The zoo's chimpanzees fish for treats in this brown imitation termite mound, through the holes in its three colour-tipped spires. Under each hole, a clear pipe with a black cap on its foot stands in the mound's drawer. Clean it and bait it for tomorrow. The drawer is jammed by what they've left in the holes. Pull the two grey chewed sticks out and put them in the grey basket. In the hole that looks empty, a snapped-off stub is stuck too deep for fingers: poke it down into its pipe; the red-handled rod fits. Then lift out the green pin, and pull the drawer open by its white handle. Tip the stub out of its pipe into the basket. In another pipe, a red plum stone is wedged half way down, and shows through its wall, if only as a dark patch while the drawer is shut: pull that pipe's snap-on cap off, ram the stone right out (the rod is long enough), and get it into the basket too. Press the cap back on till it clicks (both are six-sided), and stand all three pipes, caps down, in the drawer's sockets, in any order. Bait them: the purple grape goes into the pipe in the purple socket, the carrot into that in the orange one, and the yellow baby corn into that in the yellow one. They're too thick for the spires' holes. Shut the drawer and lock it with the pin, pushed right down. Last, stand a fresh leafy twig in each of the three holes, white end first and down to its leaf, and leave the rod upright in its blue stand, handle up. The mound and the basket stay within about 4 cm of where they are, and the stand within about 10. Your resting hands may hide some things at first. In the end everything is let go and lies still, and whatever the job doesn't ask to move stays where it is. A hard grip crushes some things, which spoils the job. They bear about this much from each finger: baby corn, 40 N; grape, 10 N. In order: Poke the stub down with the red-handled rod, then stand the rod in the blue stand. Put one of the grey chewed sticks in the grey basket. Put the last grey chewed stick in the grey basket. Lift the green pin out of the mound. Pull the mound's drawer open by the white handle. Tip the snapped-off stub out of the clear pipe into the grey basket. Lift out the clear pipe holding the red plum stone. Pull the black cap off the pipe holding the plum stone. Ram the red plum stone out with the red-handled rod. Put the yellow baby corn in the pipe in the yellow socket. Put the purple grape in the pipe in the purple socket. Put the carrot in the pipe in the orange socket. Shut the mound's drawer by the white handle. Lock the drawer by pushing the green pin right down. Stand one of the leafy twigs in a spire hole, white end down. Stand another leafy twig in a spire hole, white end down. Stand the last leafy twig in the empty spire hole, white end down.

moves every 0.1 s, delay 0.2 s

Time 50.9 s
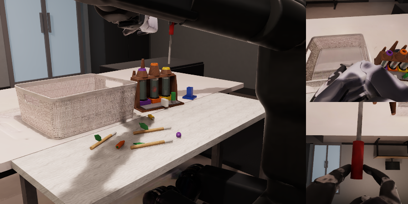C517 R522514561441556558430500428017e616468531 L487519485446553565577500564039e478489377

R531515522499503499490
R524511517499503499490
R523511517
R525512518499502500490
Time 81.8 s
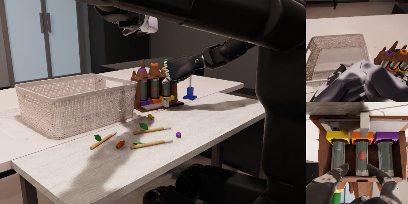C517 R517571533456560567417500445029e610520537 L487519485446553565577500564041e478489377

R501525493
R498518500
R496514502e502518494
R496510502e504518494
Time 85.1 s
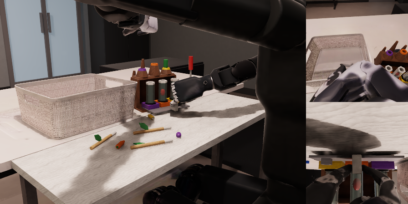C517 R523587519456562565417499445014e617545530 L487519485446553565577500564041e478489377

R503501499501501500526
R502500500501501500526
R502500501500501500515
R500498502
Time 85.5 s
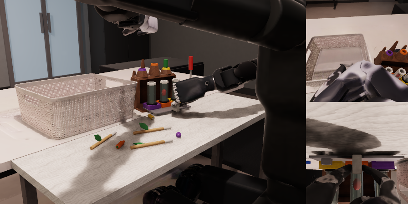C517 R524587517456562565416499445020e618546529 L487519485446553565577500564041e478489377

R499497502
R500497502
R500498502
R500498501
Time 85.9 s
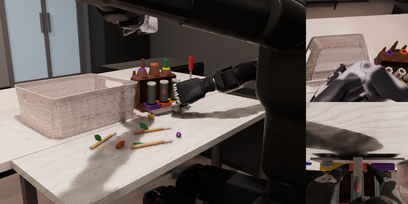C517 R525588517457562565416499445027e618547529 L487519485446553565577500564041e478489377

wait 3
R503488496
R505475492498501500500
R507477494492503501509
R508483501487506501509
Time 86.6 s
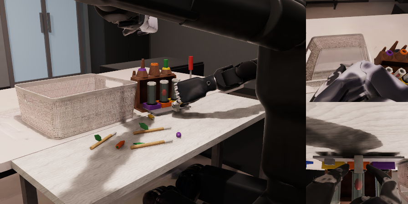C517 R526586515458563565416499446027e619546529 L487519485446553565577500564041e478489377

R510492505484508500512
R510494507484509500509
R510496508483509500511
R511497508482509500509 Le499506498
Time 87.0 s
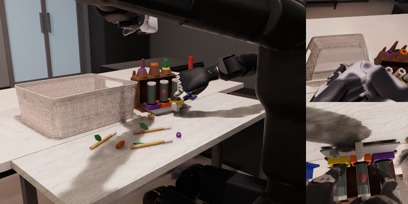C517 R528579515462574556412490454038e621544531 L487519485446553565577500564041e478489377

R513497511482509500509e518506498 Le499506498
R514498513482509499507e520507497
R515501512484508498507 L507510507
R514503511487507498506 L515519516
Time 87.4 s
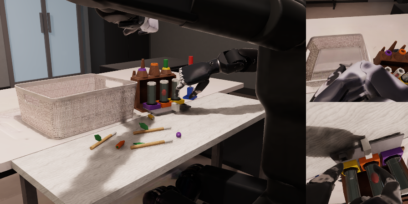C517 R532577518468586539407480469047e626545531 L488518485447553566578500563041e477490378

R513501512488506499500 L523526521499502500500
R509500509493504500500 L520519515499503499500
R510500511493505499500 L518518516
R513500509489505499500 L519520521500502500500e496524527
